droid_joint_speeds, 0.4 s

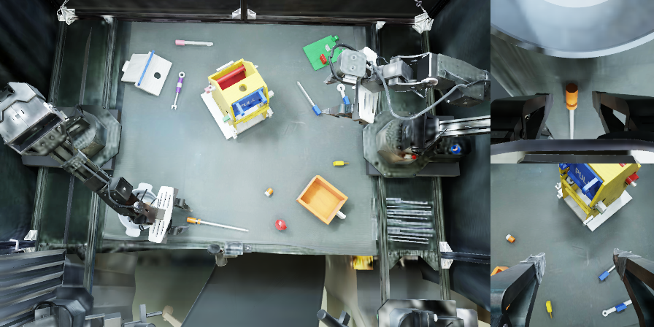R joints -7 -43 29 1 62 0, 31 -195 326, 7 65 -76, 99 -11 0, 62. L joints -46 11 40 47 23 101, -236 154 24, -7 -45 -89, 99 -16 1, 42. Camera -267 -11 1064, 19 0 -98, 2 -100 1

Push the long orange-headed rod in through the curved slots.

[-0.02, 0.00, 0.00, 0.01, 0.00, -0.02, 0.01, 0.02, 0.08, -0.02, 0.10, -0.05, -0.10, 0.32]
